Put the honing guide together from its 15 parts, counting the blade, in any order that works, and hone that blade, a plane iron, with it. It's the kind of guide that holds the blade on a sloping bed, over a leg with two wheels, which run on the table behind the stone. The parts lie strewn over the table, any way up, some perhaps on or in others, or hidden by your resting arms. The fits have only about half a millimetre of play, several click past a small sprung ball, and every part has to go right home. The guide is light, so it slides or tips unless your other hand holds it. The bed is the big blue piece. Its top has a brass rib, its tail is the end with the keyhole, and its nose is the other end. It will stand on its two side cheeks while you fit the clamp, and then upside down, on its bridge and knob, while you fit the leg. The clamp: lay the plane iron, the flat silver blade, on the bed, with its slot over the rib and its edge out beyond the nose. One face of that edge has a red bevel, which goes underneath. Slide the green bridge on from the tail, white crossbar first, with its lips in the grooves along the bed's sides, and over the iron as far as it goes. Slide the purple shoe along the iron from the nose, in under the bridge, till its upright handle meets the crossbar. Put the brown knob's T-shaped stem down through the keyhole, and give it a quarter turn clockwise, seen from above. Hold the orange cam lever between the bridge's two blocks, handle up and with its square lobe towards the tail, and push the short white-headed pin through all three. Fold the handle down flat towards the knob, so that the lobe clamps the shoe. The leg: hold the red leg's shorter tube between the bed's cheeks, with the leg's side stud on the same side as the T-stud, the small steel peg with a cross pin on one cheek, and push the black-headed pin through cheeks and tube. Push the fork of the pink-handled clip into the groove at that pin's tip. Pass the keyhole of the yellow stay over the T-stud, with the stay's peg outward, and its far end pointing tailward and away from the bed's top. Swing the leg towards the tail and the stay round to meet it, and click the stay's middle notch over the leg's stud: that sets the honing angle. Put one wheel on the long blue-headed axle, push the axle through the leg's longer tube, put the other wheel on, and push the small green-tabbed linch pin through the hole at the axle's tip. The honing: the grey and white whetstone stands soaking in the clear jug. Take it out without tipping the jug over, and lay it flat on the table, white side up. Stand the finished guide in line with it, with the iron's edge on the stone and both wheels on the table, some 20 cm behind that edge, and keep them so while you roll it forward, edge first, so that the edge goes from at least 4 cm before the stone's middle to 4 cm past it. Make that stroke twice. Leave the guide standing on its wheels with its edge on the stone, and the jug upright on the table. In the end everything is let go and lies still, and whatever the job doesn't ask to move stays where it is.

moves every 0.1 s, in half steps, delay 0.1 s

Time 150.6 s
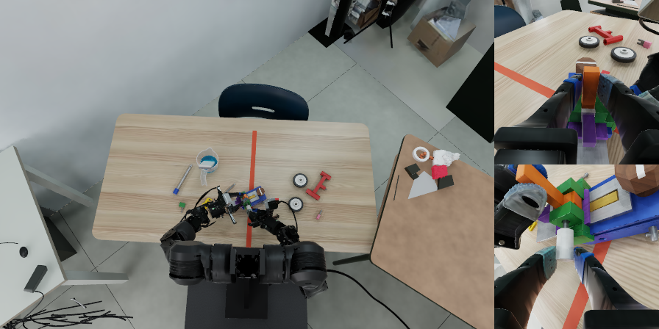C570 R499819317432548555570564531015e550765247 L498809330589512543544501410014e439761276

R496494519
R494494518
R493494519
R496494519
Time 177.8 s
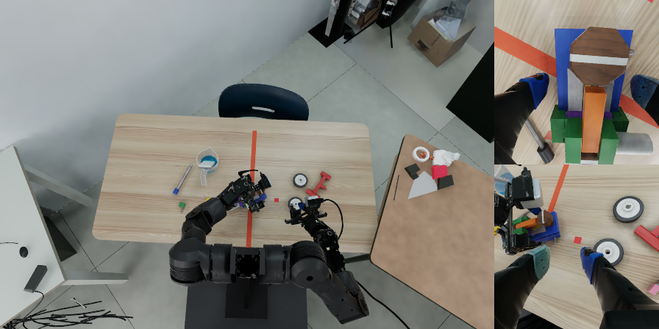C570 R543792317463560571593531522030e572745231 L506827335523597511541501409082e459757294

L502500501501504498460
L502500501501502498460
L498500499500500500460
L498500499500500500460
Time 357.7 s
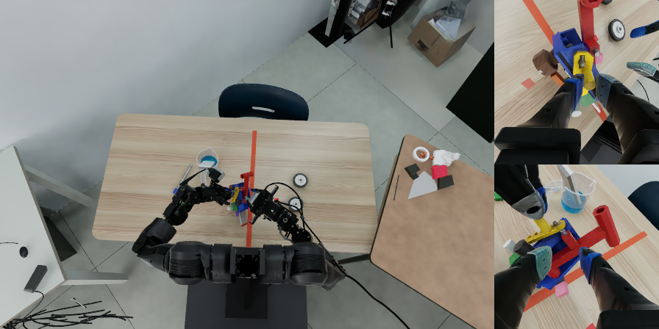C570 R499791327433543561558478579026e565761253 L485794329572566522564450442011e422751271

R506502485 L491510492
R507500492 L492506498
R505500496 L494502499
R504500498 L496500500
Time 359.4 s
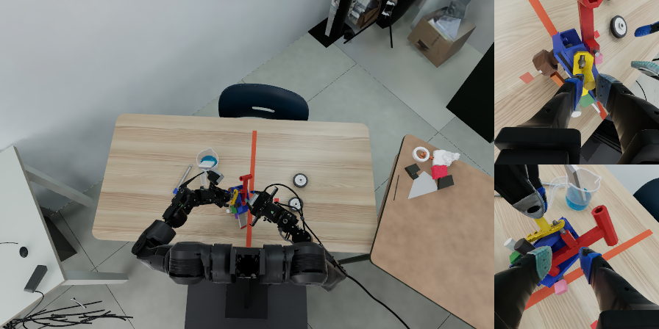C570 R499793326433544559556479580026e565761253 L484796328572566522565449444011e422751270

R485506510
R484506507
R484506507
R484508507
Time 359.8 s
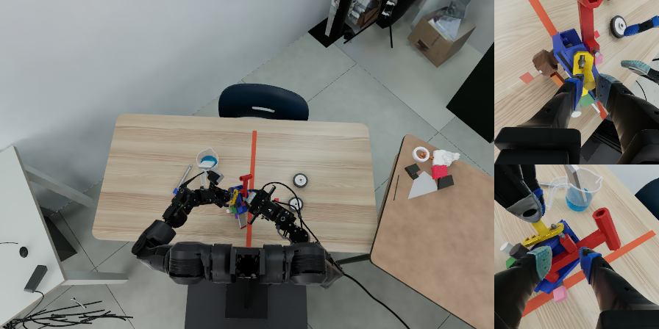C570 R497794328432544559556480580026e563762255 L484796328572566522565449444011e422751270

R483506509502500501500
R485506510
R483506509
R485506510
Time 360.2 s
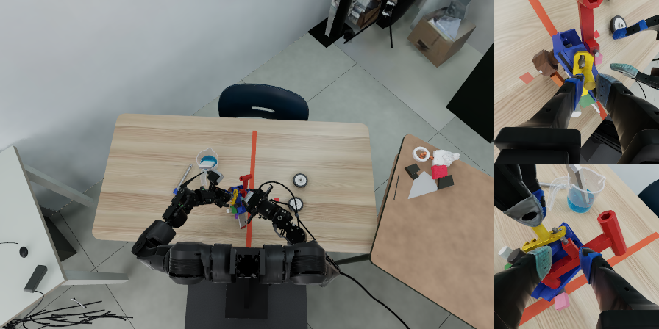C570 R494796329432544558556480580026e560763256 L484796328572566522565449444011e422751270

R485504510
R489504507
R493500505
R495500501
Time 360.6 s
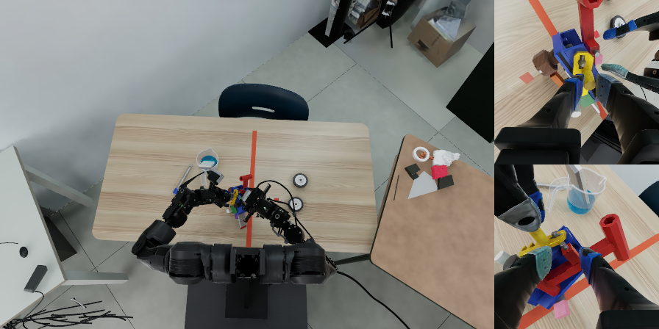C570 R492797330432544559556480580026e559764258 L484796328572566522565449444011e422751270

R496498502
hold
hold
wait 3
R500500500500500500474
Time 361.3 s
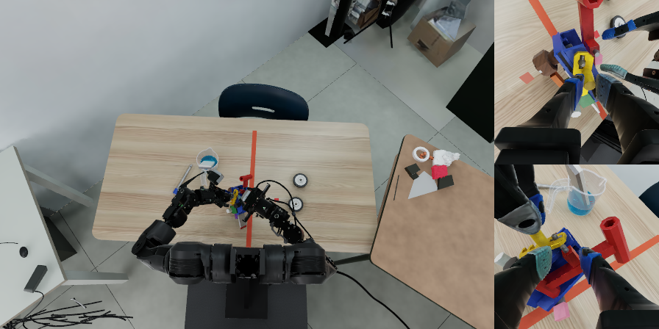C570 R492797330432544559556480580026e558764258 L484796328572566522565449444011e422751270

R500500500500500500474
R500500500500500500487
hold
hold
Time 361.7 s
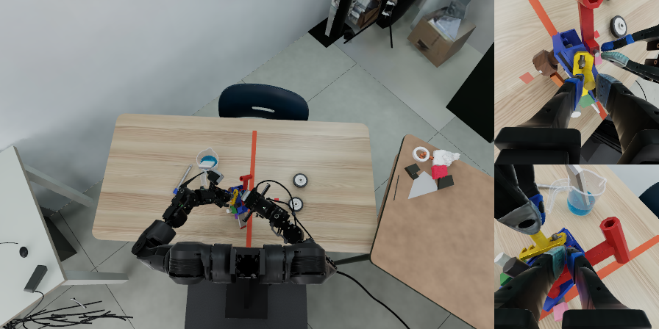C570 R492797330432544559556480580000e559764258 L484796328572566522565449444011e422751270

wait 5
R525492484493502505500 L498504499497500501490
R549482471487504506500 L495508497496500502490
R546488476489504503500 L495508497
R535504492481506505500 L497506498
R529514503470508513500 L497504501
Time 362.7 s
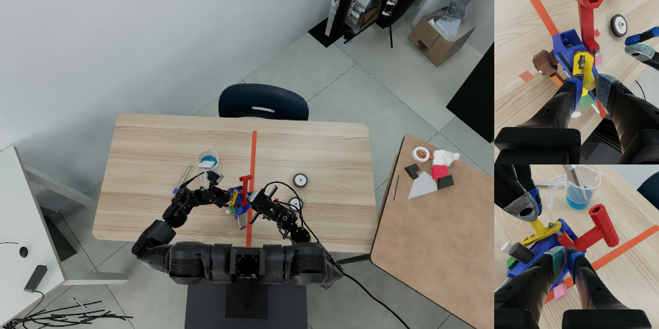C570 R498794327432545557559488580000e563761255 L484797327572566522565448444011e422751270

R533516510467510513536 L497504501e508512493
R538518515468510512536 Le511512493
R537514516469510514525
R537514516469512514506 L505502496
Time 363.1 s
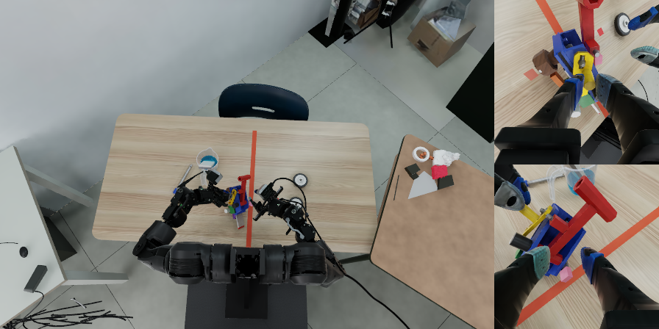C570 R503797328430551550564515575032e564761256 L482797328571567522566449445011e423752269

R538516515468512512500
R536516514467510513500
R535514515469510514500
R537514516470512513500
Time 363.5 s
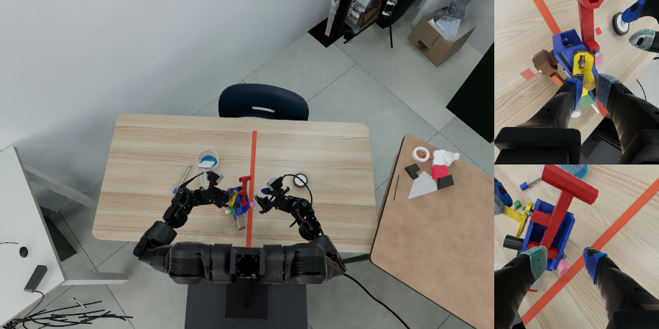C570 R509801330427554542566539564035e564761259 L483797327571567521565448445011e423752269

R537514516468512512500 Le509512492
R538516515467512513500 Le512512491
R535512515471510514500
R531512513475510511500e508492526
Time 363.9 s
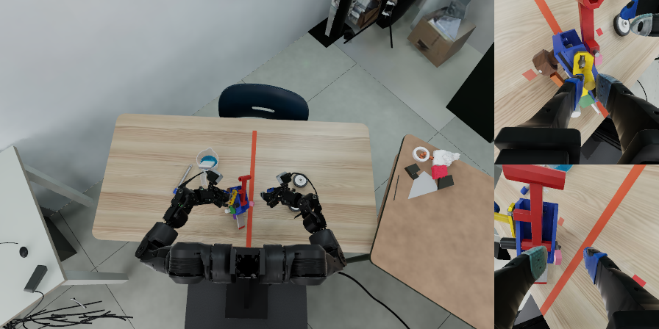C570 R515804332425556535566559547035e565761264 L483797328571567522566449445011e424753268

R525508512482508508500
R516506505489502503500
R511504504491502504500
R511504504490504506500
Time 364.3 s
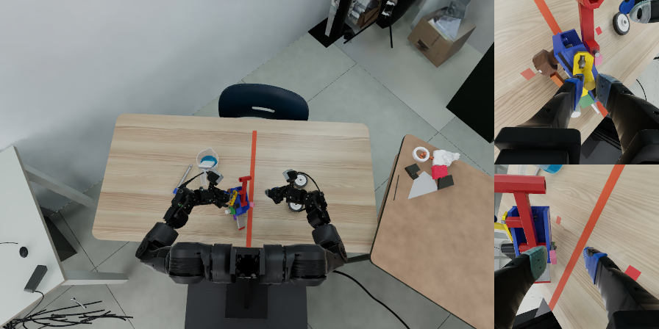C570 R519806334423556531564568536035e566760268 L483797327571567521565448445011e425754268

R513506505487504506500
R513504505487504506500 Le508510493
R514502508487506506500e479510509 Le508510493
R506500506494504503500e480510502
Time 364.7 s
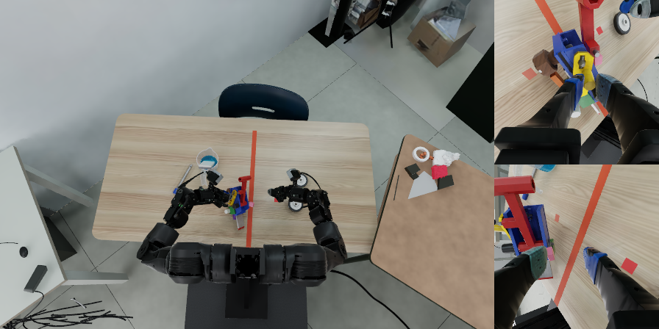C570 R522807334422557528563573527035e565759270 L483797328571567521566449445011e425754268

R499496506
hold
hold
hold
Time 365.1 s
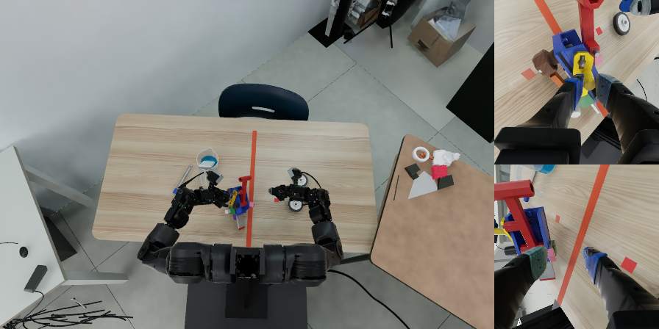C570 R522807335422556528562574525035e563761270 L483797327571567521565448445011e426755267

hold
hold
hold
hold
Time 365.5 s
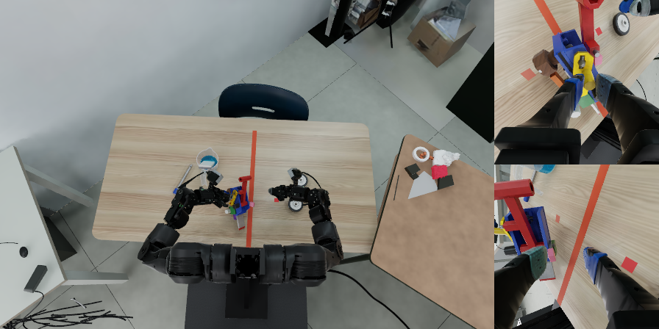C570 R522807335422556528562574525035e563761270 L483797327571567521565448445011e426755267

R506496497 L515502495502496501490
R515494495 L528504488500492500490
R517492494 L538504483499492497490
R520490493 L541506480499494497490
R518490492e492506491 L539506481499492497490
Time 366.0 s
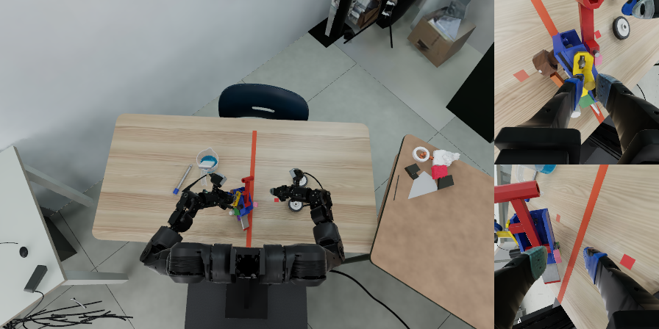C570 R524806334422556528562574525035e564760269 L487798326569568526569449448011e428757265

R520490493e489508491 L540504482499492497490
R508492498 L540502482499492497490
R500496500 L541502480499494497490
L540500482501494498490
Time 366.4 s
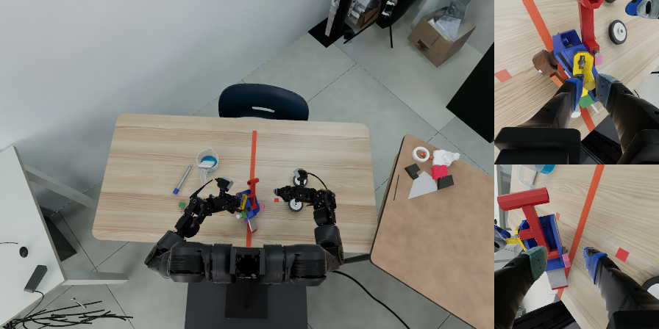C570 R527804333422556529562574525035e563761267 L494799323568567530572449453011e431759263

L540500482501492498490
Re484508500 L542500483501492498490
Re481510501 L543500481499492497490
R497498501 L540500482498492496490
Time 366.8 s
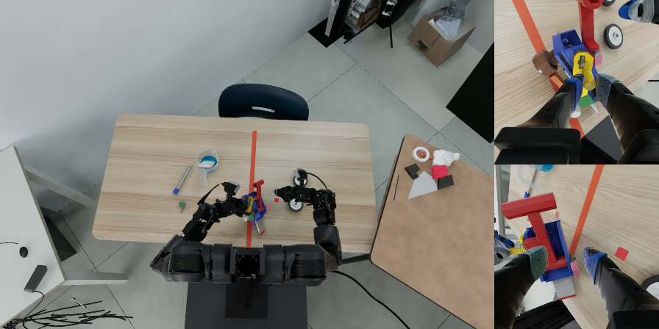C570 R527804333422556528562574525035e562762267 L500800321565567534575449457011e435761260

L539502484498494496490
R502502497 L523508497492498493490
L505514507488500489490
L492516518487500490490
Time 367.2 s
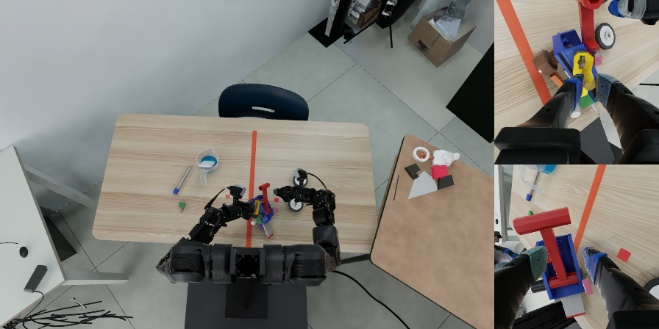C570 R527804333422556528562574525035e561762267 L506801318567566533574444462011e438763259

L489512524487498490490
L492508521487500490490
L493510519487502490490
L493510519487502490490
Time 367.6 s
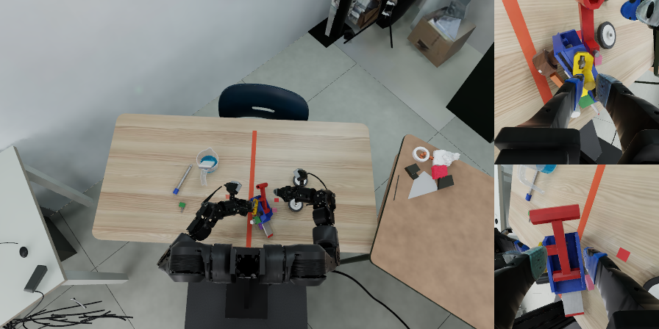C570 R527804333422556528562574525035e561762267 L504805321572565526570435469011e439763262

L494506518489500491490
L495504516492500493490
L497504512492500493490
L497506512492500493490
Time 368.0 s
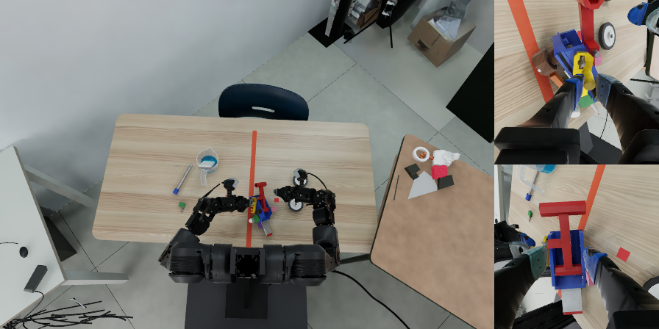C570 R527804333422556528562574525035e561762267 L502807323575563521566429475011e440764266

L496506511492502493490
L498504508493502496490
L499502506e512504503
Le513504498
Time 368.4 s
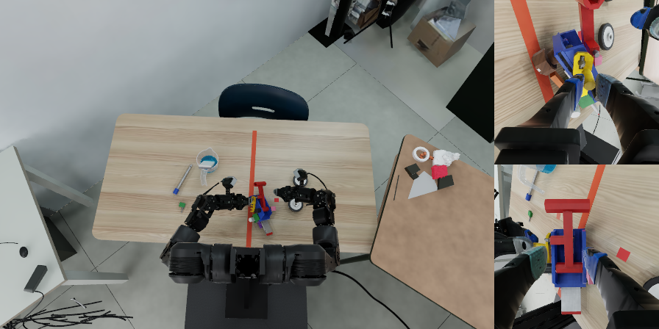C570 R527804333422556528562574525035e561762267 L501808325577561518563426478011e441764268

hold
L506502494
L504502493
L503500495
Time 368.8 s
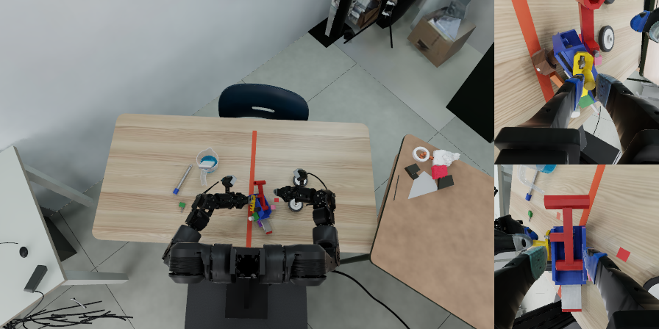C570 R527804333422556528562574525035e561762267 L501808326577561518564426478011e442764268

L502500497
hold
hold
hold
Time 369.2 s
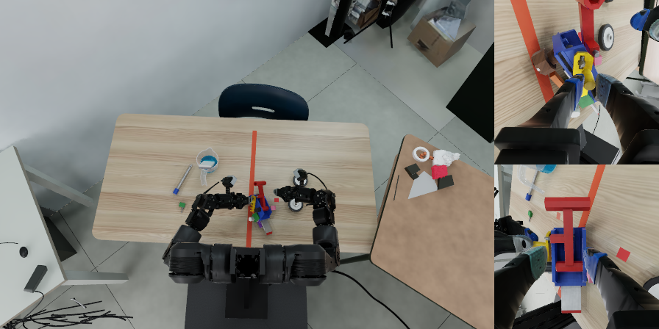C570 R527804333422556528562574525035e561762267 L501808325577561518563426478011e442764268

R488508505 L500502500
R476516509502498501500 L500504500
R469516510 L500504500
R472512512 L497504501
R478510510503500502500 L497506501
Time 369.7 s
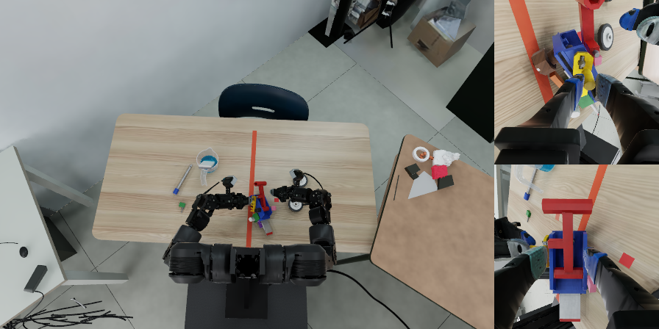C570 R524807334422556528562574526035e559763268 L502808325578560517563425478011e442764268

R487506506 L497506501
R489506503 L497506501
R490506506 L497506501e511504493
R484506507 L497506501e513506494
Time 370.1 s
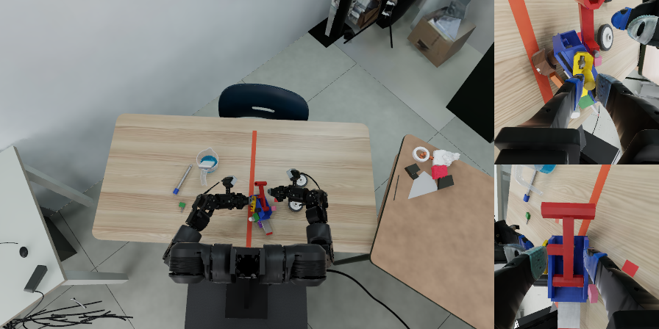C570 R521809335421555529562574527035e557764270 L502808325578560517562425477011e443765268

R486506508 L497506501
R486506508 L496506500
R491504504 L496506500
R494500503 L496504500
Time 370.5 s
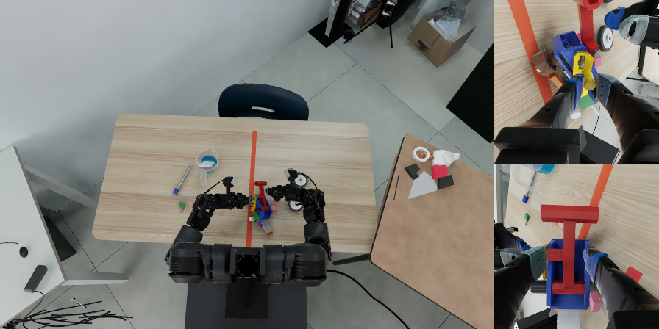C570 R519810336421555529561574527035e556764271 L502808326578560518562425477011e444765267

L498504499
L498504499
L498504499
hold
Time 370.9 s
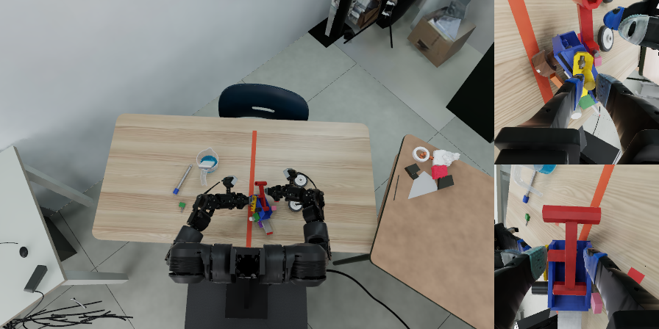C570 R518810336421555528561574527035e555764271 L502808326578560518563425477011e444765267

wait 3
R496504502
R493506505
R488508505
R488508505499500502500
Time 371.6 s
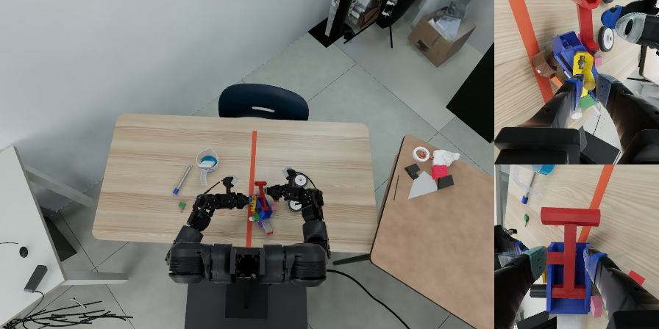C570 R517811337421555529562574527035e555764272 L502808326578560518563426477011e444765267

R488508505
R488508505
R487508506497500501500
R488508505e504494514
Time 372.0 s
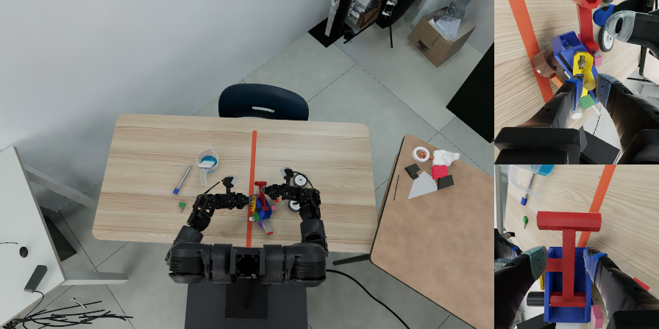C570 R515813338421555528561575526035e553764274 L502808326578560518563426477011e444765267

R489508507e505494515
R493510505
R497510505
R493508505497500501500
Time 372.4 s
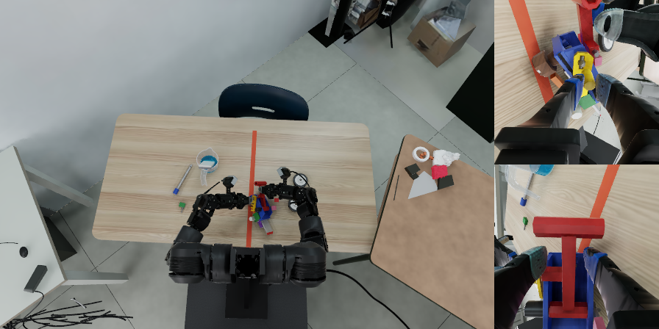C570 R513814339421555528561575525035e553763276 L502808326578560518563426477011e444765267

R488510505
R488506505
R494502503
hold
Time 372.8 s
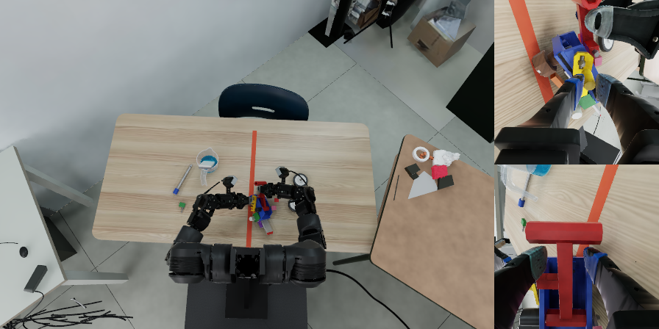C570 R511816340421555527561576524035e552763278 L502808326578560518563426477011e444765267

hold
hold
R500500500500500500465
R500500500500500500465
